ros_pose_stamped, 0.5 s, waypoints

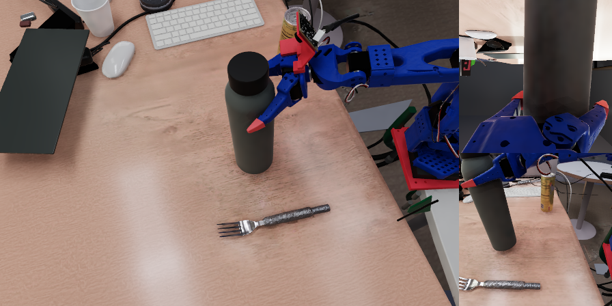R 344 -2 195, 95 0 -32, 0 100 0, 79. Camera 350 320 605, 3 -45 -89, -100 -7 0
pose: {position: {x: 0.3441, y: -0.0019, z: 0.1952}, orientation: {x: 0.002, y: 0.814, z: 0.001, w: 0.582}}
gripper: {position: 0.0788}

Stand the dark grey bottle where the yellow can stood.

pose: {position: {x: 0.3442, y: -0.0024, z: 0.2128}, orientation: {x: 0.003, y: 0.794, z: 0.000, w: 0.607}}
gripper: {position: 0.0382}
